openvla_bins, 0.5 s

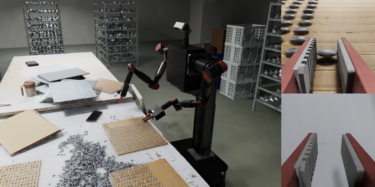R -173 61 2119, -35 89 31, -4 -34 94, 21. L 30 210 1958, -83 53 -18, -39 -32 86, 18. Camera 888, 0 -94 -34

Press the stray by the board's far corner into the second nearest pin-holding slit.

128 128 128 128 128 128 78 124 126 125 128 128 128 55
